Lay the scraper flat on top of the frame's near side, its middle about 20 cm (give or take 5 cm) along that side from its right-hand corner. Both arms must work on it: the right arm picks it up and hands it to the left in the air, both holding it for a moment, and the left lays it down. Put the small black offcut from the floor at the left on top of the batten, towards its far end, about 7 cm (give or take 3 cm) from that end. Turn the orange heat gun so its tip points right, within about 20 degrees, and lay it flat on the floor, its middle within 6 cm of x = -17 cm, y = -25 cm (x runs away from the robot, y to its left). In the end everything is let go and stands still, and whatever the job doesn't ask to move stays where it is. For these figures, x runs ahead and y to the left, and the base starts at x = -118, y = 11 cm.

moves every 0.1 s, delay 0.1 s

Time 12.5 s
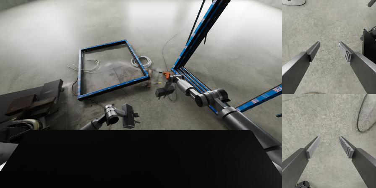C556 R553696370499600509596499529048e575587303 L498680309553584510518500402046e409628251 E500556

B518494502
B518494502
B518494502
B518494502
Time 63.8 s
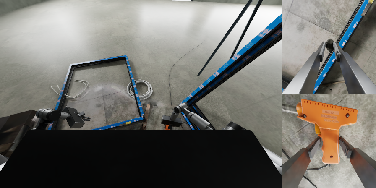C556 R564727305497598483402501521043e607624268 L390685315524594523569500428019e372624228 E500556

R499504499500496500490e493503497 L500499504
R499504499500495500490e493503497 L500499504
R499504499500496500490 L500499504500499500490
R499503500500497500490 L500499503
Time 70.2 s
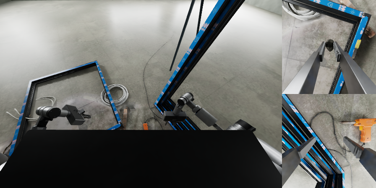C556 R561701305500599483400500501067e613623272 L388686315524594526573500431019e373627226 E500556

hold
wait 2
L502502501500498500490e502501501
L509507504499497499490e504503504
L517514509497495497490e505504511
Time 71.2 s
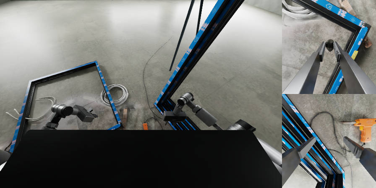C556 R561701305500599483400500501067e613623272 L401696320526594522581491442019e377629234 E500556

L550525521496491499490e517504530
L552524522497492500490e518502532
L553522523498494501490e519500534
L552518523500495502490e519498534
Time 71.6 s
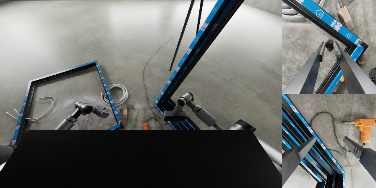C556 R561701305500599483400500501067e613623272 L422707329524595519588487454019e383630247 E500556

L549514522502495503490e519497532
L545511521504496503490e519495530
L540507521505498503490e518494529
L534504520505499504490e517493527
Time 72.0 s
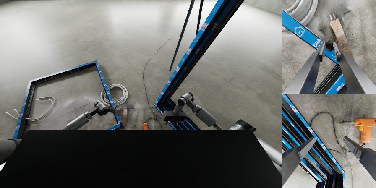C556 R561701305500599483400500501067e613623272 L441713338519595523592492461019e391628260 E500556

L529502519506499503490e515493523
L523500516506500502490e512494518
L516500512504500502490e509495513
L510500508e506497509
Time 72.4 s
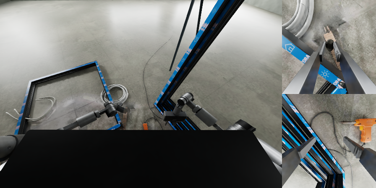C556 R561701305500599483400500501067e613623272 L452714345514594530592498462019e396626269 E500556

L504499503e502499503
hold
hold
hold
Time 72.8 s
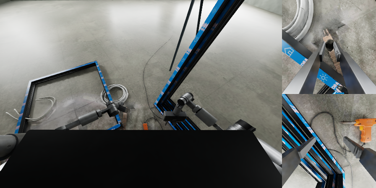C556 R561701305500599483400500501067e613623272 L454714346513594531592500462019e398625271 E500556

hold
L500502500
L500504500
L500505500
L501505500e507505492
L501503500e507505491
L501503498
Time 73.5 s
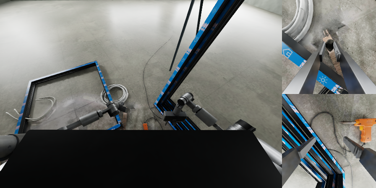C556 R561701305500599483400500501067e613623272 L454715347514594532593499462019e399625270 E500556

L500504499
L500504500
L501504500
L501503500
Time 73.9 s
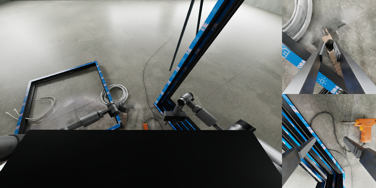C556 R561701305500599483400500501067e613623272 L454717346514594532593499462019e400626269 E500556

L500503500
L500504500
L501504500e504503495
L501504500e504503495
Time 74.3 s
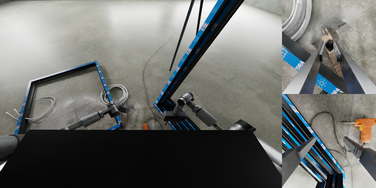C556 R561701305500599483400500501067e613623272 L454718347513594532593499462019e401626269 E500556

L501503499
L500503499
L500504500
L500504500
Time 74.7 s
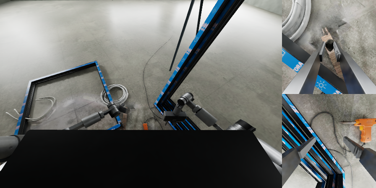C556 R561701305500599483400500501067e613623272 L454719346514594532593499462019e402627268 E500556

L500504500501500500490
L500503500
L501503500
L501504500
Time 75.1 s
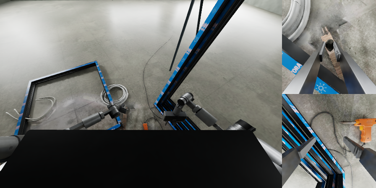C556 R561701305500599483400500501067e613623272 L454721346513594532592500462019e403627268 E500556

L500504500
L500504500
L500503500
L500503500
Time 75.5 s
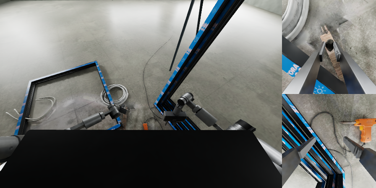C556 R561701305500599483400500501067e613623272 L454723346513594532592500462019e403627268 E500556

L500504500
L500504500
L500504500
L501503500
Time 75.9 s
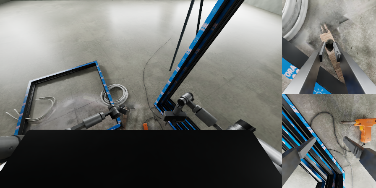C556 R561701305500599483400500501067e613623272 L454724346513594532592500461019e404627268 E500556

L501503500
L500504500
L500504500
L500504500
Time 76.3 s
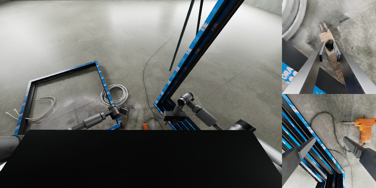C556 R561701305500599483400500501067e613623272 L454726346513594532592500462019e404627268 E500556

L500503501
L500502500
L501502500
L500503500
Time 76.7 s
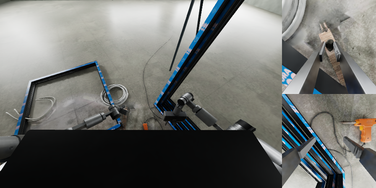C556 R561701305500599483400500501067e613623272 L454727346513594532592500462019e405627268 E500556

L500503500
L500502501
L500501501
L500501500
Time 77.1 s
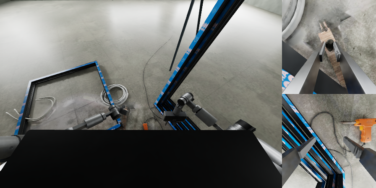C556 R561701305500599483400500501067e613623272 L454728346513594532592500462019e406627268 E500556

L501502500
L500502500
L500500500
hold
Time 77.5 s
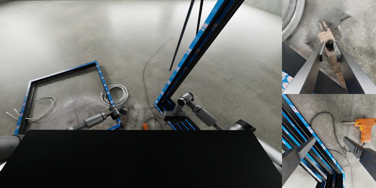C556 R561701305500599483400500501067e613623272 L455728346513594532592500462019e406626268 E500556

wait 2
L500500500500500500521
L500500500500500500521
L500501500500500500514
hold
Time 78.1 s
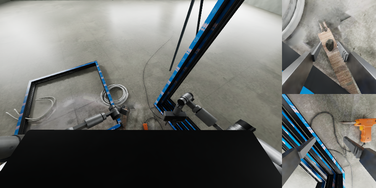C556 R561701305500599483400500501067e613623272 L455728346514594532592500462039e406627268 E500556

hold
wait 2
L500488500
L500476500
L500464500
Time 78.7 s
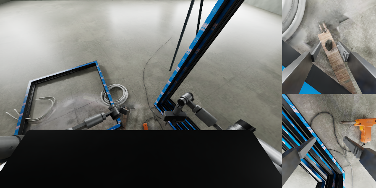C556 R561701305500599483400500501067e613623272 L455724346514594532592500462040e405627268 E500556

L498456499
L499462499
L499470500
L499485500
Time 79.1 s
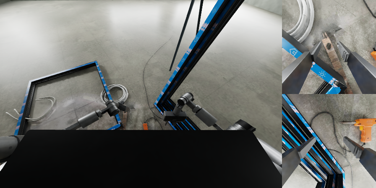C556 R561701305500599483400500501067e613623272 L455707346514593533593499462040e400627267 E500556

L499497500
hold
hold
hold
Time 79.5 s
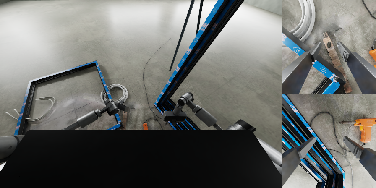C556 R561701305500599483400500501067e613623272 L455705346514594532593499462040e399627267 E500556

hold
hold
hold
hold
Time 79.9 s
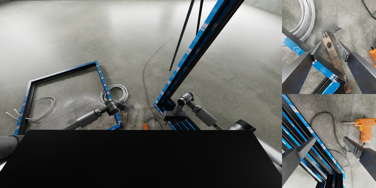C556 R561701305500599483400500501067e613623272 L455705346514594532593499462040e399627267 E500556

hold
hold
hold
hold
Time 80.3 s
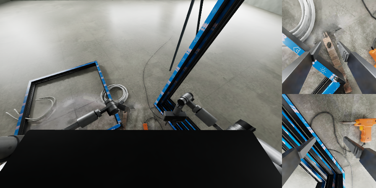C556 R561701305500599483400500501067e613623272 L455705346514594532593499462040e399627267 E500556

hold
hold
hold
hold
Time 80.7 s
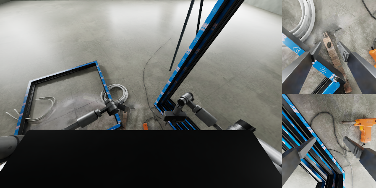C556 R561701305500599483400500501067e613623272 L455705346514594532593499462040e399627267 E500556

done
